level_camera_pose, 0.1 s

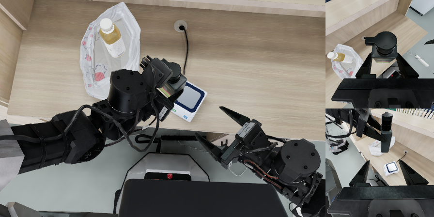R 112 528 90, -69 32 65, 68 0 73, 78. L 13 525 187, 57 54 61, 73 0 -69, 60. Camera 837, 0 97 23, 100 0 0
R528632273431532565568500573078 L503631297557554561573500431060

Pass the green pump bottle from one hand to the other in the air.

R518635282430526566568500573077 L500625296558554561573500431019
